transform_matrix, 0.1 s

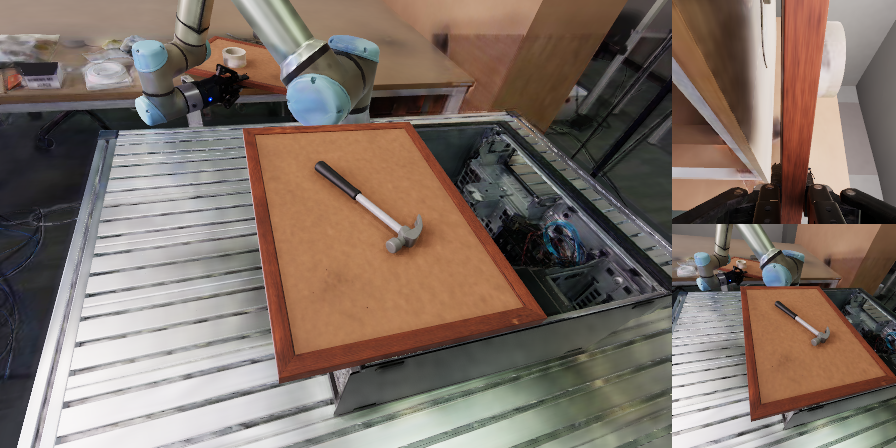R 212 -333 -3, -85 -52 0, 1 0 100, 17. Camera 301 744 508, -28 -63 -73, -95 29 12
matrix: 0.521 0.006 -0.853 0.212 -0.853 -0.004 -0.521 -0.333 -0.007 1.000 0.003 -0.003; gripper: 0.017

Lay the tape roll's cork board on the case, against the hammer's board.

matrix: 0.546 0.006 -0.838 0.246 -0.838 -0.004 -0.546 -0.314 -0.007 1.000 0.003 0.085; gripper: 0.000
